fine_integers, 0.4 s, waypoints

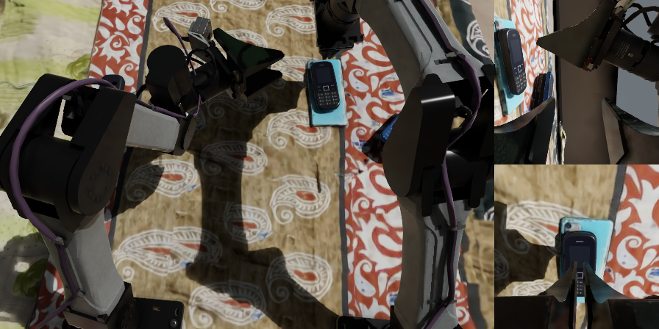R 515 -100 78, 40 8 -91, 17 -99 -1, 6. L 440 2 130, 61 -79 -1, -1 -1 100, 52. Camera 57 -2 646, 35 6 -94, 8 -100 -4
51472,-10030,7826,-30180,-2555,-6491,627,44008,170,12998,15197,5064,5261,5213

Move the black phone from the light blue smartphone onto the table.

51839,-10033,6180,-30336,-2566,-6436,512,43382,706,10837,15191,5182,4994,5172
